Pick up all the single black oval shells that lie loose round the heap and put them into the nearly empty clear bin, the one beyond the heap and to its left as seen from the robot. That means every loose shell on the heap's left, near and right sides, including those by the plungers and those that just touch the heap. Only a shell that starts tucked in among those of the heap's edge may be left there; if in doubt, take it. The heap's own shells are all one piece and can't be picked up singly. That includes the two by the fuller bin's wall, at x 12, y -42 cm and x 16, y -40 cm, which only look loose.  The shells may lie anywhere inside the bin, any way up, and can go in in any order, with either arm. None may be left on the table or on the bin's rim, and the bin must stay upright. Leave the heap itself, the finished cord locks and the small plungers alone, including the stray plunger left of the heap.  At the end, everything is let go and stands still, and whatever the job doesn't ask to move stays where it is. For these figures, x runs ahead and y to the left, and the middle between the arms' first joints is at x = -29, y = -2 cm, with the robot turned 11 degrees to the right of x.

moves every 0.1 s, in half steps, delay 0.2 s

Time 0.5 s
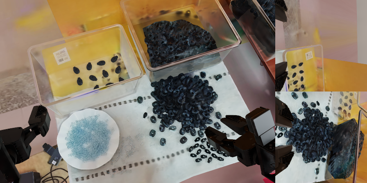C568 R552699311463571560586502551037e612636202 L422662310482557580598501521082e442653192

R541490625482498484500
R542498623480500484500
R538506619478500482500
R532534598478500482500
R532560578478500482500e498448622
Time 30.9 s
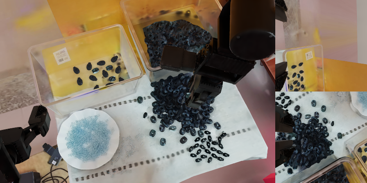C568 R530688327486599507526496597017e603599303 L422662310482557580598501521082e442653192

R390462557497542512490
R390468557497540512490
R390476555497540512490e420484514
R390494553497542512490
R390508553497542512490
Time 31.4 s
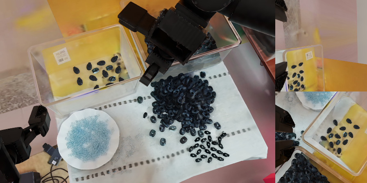C568 R500678339477597509558506581017e581601309 L422662310482557580598501521082e442653192

R403544542495540512490
R414574535495540512490
R439604522495542512490
R454618513495542512490
R469622507493534509490
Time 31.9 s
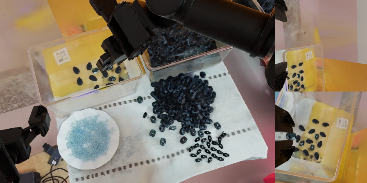C568 R474687350471594516582516555016e560605307 L422662310482557580598501521082e442653192

R470614503495528510490
R483584506498518504490
R496560504498506498490
R499526508500502498514
R507508509500502498511
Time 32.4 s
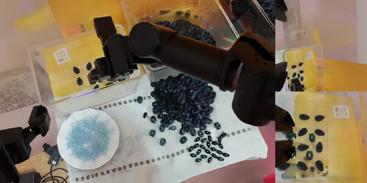C568 R465712351468592520591525534016e548616299 L422662310482557580598501521082e442653192

R505500507500500500509
hold
hold
hold
hold
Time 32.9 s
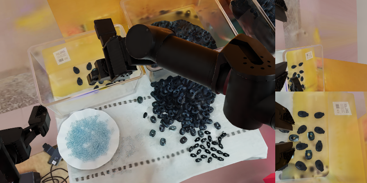C568 R465715352468593520591524533026e545616298 L422662310482557580598501521082e442653192

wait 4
R504482500
R510464499
R519428496500500500500
R523402490500498498500
R527384487502494498500
R532376485502494496500
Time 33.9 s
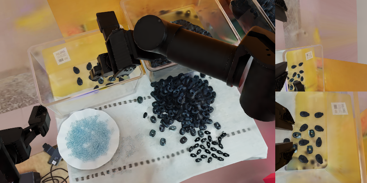C568 R470705352471594520592522533026e555615301 L422662310482557580598501521082e442653192

R553390477503494494500
R568404469502494496500
R593446457503494494500e601510492
R604478448503494494500e609518481
R607510437499494494500
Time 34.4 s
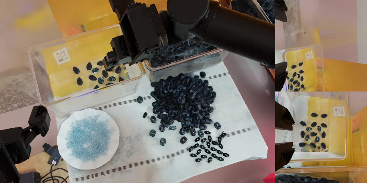C568 R485679347475595521592516537026e576611306 L422662310482557580598501521082e442653192

R607520441501494494500
R607532441501494492500
R606538443501496492500
R605544440499496494500
R604548442499496494500
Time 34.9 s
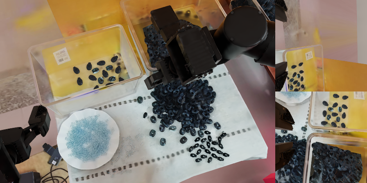C568 R513682333481596521591509541026e603613298 L422662310482557580598501521082e442653192

R604550444501496492500
R602552444501496492500
R603558440499496492500
R603560440499496492500
R594564445499496492500
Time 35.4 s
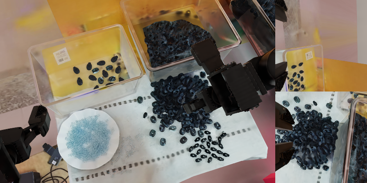C568 R540695321486597522589502545026e623608286 L422662310482557580598501521082e442653192

R585568450499496492500
R550560467497498494500
R520550482
R502526498
R504508496
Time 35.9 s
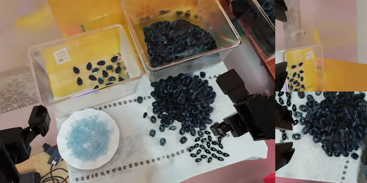C568 R559710311491597521588497548026e633604278 L422662310482557580598501521082e442653192

hold
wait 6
R499516508
R499530512
R499530508
R500524502
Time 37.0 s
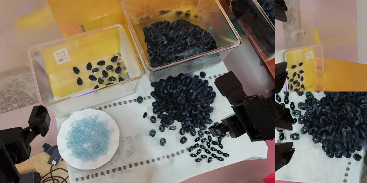C568 R559714312492597521588497547026e631606278 L422662310482557580598501521082e442653192

R500518502
R500512500
R500506500500500500473
R498504500500500500473
R498504500500498500482
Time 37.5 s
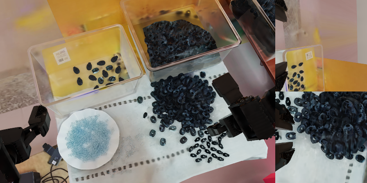C568 R559718313492597521588497547022e630609279 L422662310482557580598501521082e442653192

R500504498500498500485
R500504498500500500485
R500504498500500500485
R500504496
R500504496
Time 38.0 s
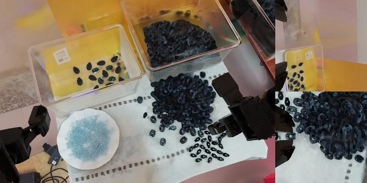C568 R559718313492597522588497547016e630608279 L422662310482557580598501521082e442653192

R500504496
R502504496
R502504496
R502502496
R502502496
R500504496
R500504496
R502502496
R502484496
R501466494
R475436509502498504490
R451414523505496511490
R423414540507496513490
R407424547507496513490
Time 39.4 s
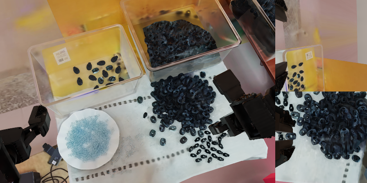C568 R557710312490597521588499548016e630606280 L422662310482557580598501521082e442653192

R392430551507496515490
R398434554507498513490
R396438554507496513490e440538536
R394442553507496513490e434538537
R392446553505498513490
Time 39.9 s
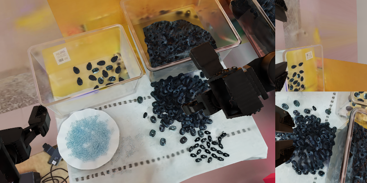C568 R532692323479595525586506551016e621609288 L422662310482557580598501521082e442653192

R394448555507498511490
R392454557507498513490
R390460553505498513490
R390470555505498511490
R388480555505498511490
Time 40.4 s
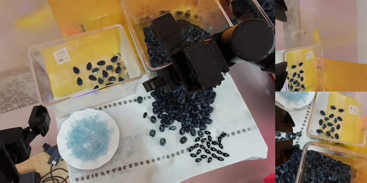C568 R504680335468590528584513553016e602616297 L422662310482557580598501521082e442653192

R390506553505498511490e404514514
R394526551505496511490e403516506
R405556543501498512490
R415574542503500510490
R430594535503498508490
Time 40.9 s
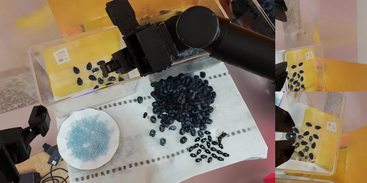C568 R474681348457585531580520557016e577619302 L422662310482557580598501521082e442653192

R435600529503498510490
R447600531503500508490
R451598523502500504490
R470574519
R484548520
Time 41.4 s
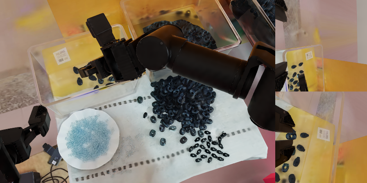C568 R455704356447579532576526560016e558623298 L422662310482557580598501521082e442653192

R496522520502502498514
R503506508500502500514
R505498507500500500512
R500496502500500500505
R498496502
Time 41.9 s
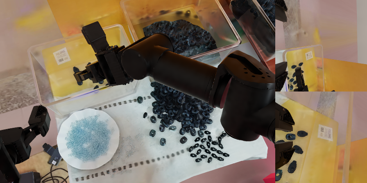C568 R451713358448579533576526559025e545622294 L422662310482557580598501521082e442653192

hold
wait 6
R509484493
R520470486
R541440474498500498500
R551416457495500493500
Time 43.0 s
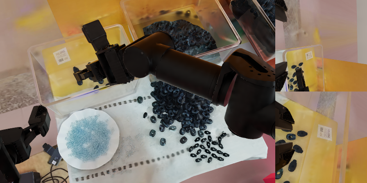C568 R454709358449579534577525559028e551622296 L422662310482557580598501521082e442653192

R555396455495498491500
R557394450493498489500
R571402451493500487500
R578410450493500487500
R590436443493500485500
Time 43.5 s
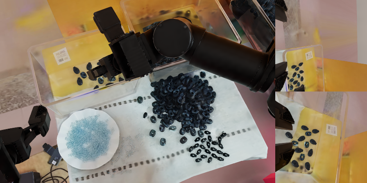C568 R469689348457586529580521556028e571621301 L422662310482557580598501521082e442653192

R599456438493500485500e574510485
R607492433493500485500e581516476
R607512433493500487500
R609534433491502485500
R605544434491502485500
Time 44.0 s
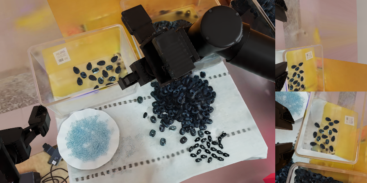C568 R495678332470592523583514554028e590621298 L422662310482557580598501521082e442653192

R605558436491502485500
R603566440492502483500e572486469
R598572442492502483500e563482470
R596576442492500483500
R588582445489502485500
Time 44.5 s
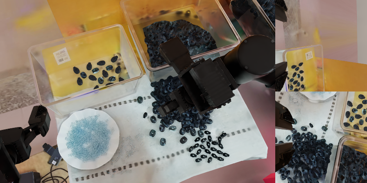C568 R522691318483597517586506551028e609621290 L422662310482557580598501521082e442653192

R580586450489502485500
R549572469493502489500
R522556486497502494500
R504530496
R504512496
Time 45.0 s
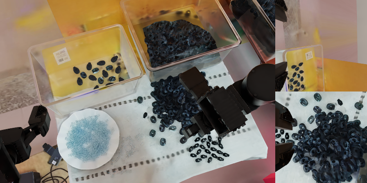C568 R539709308494599511586500550028e617621284 L422662310482557580598501521082e442653192

hold
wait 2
R502516500500506500500
R500532502498514500500
R498532500498510500500
R500524498
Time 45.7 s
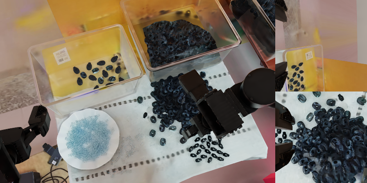C568 R539714308495599510588499547028e616623283 L422662310482557580598501521082e442653192

R500514498
R500510498
R498506500500500500472
R500504498500500500472
R500502498500500500480
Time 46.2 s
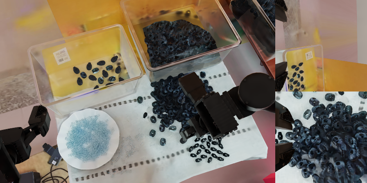C568 R539718308495599510589500545024e615625283 L422662310482557580598501521082e442653192

R500502498500500500483
R500502498498500500483
R500502498498500500483
hold
hold
hold
